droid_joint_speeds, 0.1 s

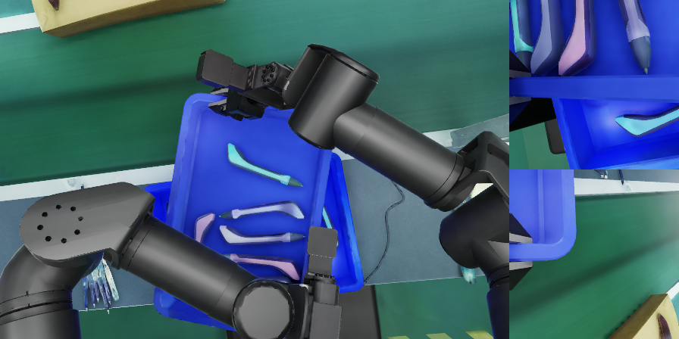R joints -52 -15 61 -79 -28 47 33, 501 95 145, 14 68 -72, 96 -27 -7, 17. L joints -76 13 -117 -132 165 -18 78, 86 -24 146, -24 11 -96, -27 -96 -4, 17. Camera 320 -30 861, 5 10 -99, -12 -99 -10

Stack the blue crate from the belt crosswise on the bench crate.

[-0.07, 0.17, 0.23, 0.06, 0.11, -0.16, 0.23, 1.00, 0.20, -0.14, 0.08, -0.01, 0.00, -0.61, 0.02, 1.00]
